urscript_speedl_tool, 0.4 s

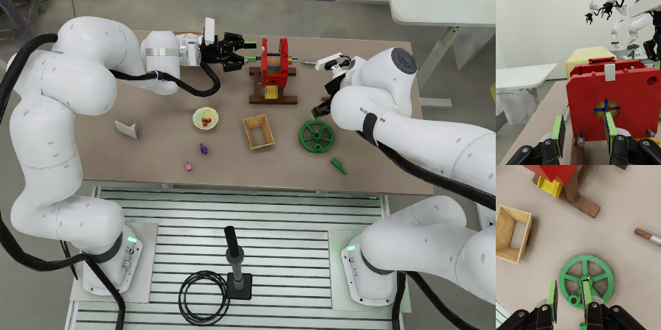R 221 944 560, -35 92 16, 82 22 52, 32. L 28 937 779, 100 -1 0, 0 1 -100, 53. Camera 1076, 1 92 38, 100 -1 0

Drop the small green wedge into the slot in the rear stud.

speedl(in_tool([-0.100, 0.010, 0.009, -0.14, -0.38, -0.09]), a=5) # right
rq_move(180) # right
speedl(in_tool([0.000, -0.001, 0.000, 0.00, 0.00, 0.00]), a=5) # left
rq_move(105) # left
